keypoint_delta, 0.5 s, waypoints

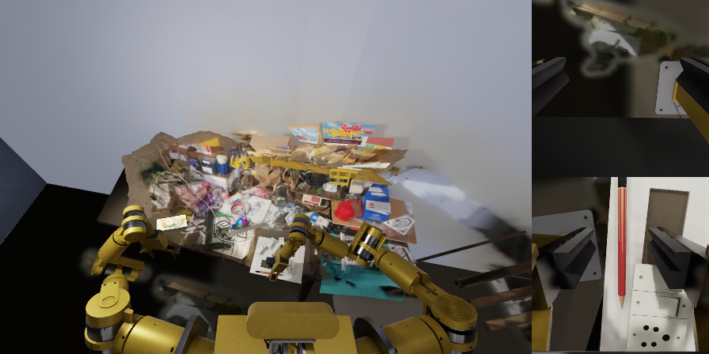R 34 1174 427, -24 97 4, 12 -1 99, 49. L -436 1080 458, -1 100 1, 100 1 -1, 91. Camera 1198, 1 75 66, 100 -1 0

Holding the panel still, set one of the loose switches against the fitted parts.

R500465500494501477501500522
